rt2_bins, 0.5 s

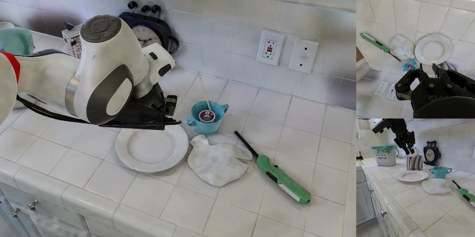R 614 -16 180, 38 -2 -92, -29 95 -14, 40. Camera 103 -372 801, 61 35 -71, 50 -87 0

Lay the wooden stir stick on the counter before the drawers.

0 168 125 119 120 111 142 137
